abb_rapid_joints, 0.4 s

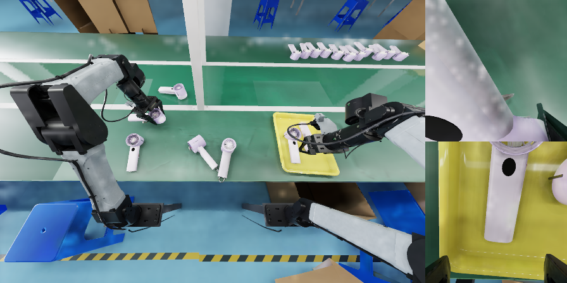R joints -19 77 60 -65 -3 -23, 236 -384 117, 15 0 -99, 6 -100 1, 67. L joints 2 130 115 -83 17 -63, 410 270 77, -13 -31 -94, 91 -41 1, 63. Camera 52 12 550, 44 -1 -90, 0 -100 2
T_ROB_R: MoveAbsJ [-19.5,77.3,60.1,-64.7,-2.9,-22.6], vmax, fine, tool0;
T_ROB_R: g_MoveTo 66.9;
T_ROB_L: MoveAbsJ [1.6,130.2,114.8,-82.8,17.4,-62.8], vmax, fine, tool0;
T_ROB_L: g_MoveTo 62.9;

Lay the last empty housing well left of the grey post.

T_ROB_R: MoveAbsJ [-5.4,61.8,48.2,-56.3,-5.2,-14.8], vmax, fine, tool0;
T_ROB_R: g_MoveTo 66.6;
T_ROB_L: MoveAbsJ [10.1,136.1,121.6,-85.5,15.2,-52.9], vmax, fine, tool0;
T_ROB_L: g_MoveTo 22.6;
